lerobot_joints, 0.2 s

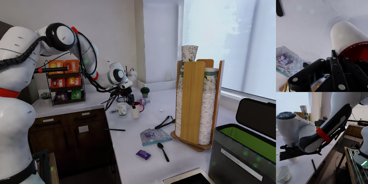R joints 37 31 -14 -103 -18 143 87, 658 240 125, 28 -20 -94, 74 67 7, 8. Camera 143 -574 512, 54 79 -27, 82 -58 -4
{"j1.pos": 36.9, "j2.pos": 31.4, "j3.pos": -14.3, "j4.pos": -102.8, "j5.pos": -18.5, "j6.pos": 142.9, "j7.pos": 86.8, "grip.pos": 9}

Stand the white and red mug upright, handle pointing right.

{"j1.pos": 45.5, "j2.pos": 27.3, "j3.pos": -18.8, "j4.pos": -109.0, "j5.pos": -19.9, "j6.pos": 138.6, "j7.pos": 108.8, "grip.pos": 0}
